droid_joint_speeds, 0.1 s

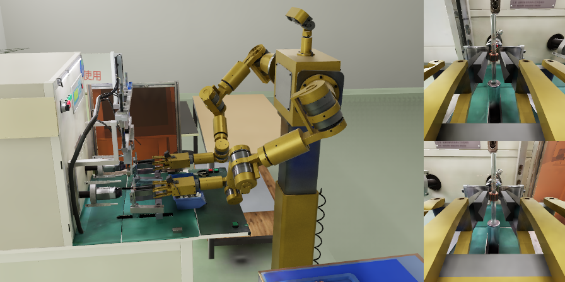R joints -41 97 -16 -50 -29 85 120, 641 -138 113, 100 2 -5, 2 -100 1, 22. L joints 31 94 53 -54 -1 88 -146, 634 133 113, 100 3 -6, 3 -100 0, 22. Camera 513 1776 917, -10 -93 -34, -99 10 0

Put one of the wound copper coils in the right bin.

[-0.01, 0.03, 0.02, 0.10, -0.02, -0.05, 0.01, 0.75, 0.13, -0.04, -0.26, 0.15, 0.27, -0.07, 0.16, 0.75]
